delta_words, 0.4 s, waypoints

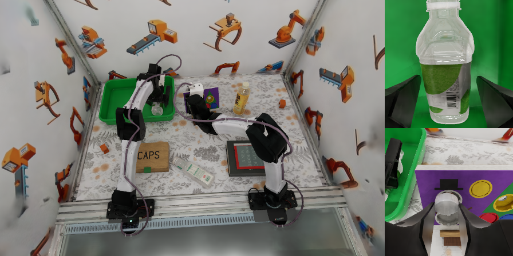R -16 806 649, -19 28 94, 98 -1 20, 31. L -210 912 724, 0 93 38, 99 4 -10, 81. Camera 950, -2 85 52, 100 2 0

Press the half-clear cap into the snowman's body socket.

R right 2 down 1 away 3 tipaway 1 close 4 L up 1 open 1
